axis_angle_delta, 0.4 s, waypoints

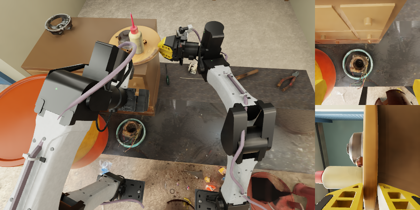R 496 76 386, 8 100 0, 0 0 -100, 13. L 271 161 384, 47 2 -88, 1 -100 -2, 94. Camera 56 9 795, 44 11 -89, 13 -99 -6

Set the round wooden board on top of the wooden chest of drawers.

right position: 0.1 2.3 0.2; rotation: 0.57 0.27 0.77 0.1; gripper: 0.7
left position: 0.0 0.0 0.0; rotation: -0.07 -0.98 0.17 0.1
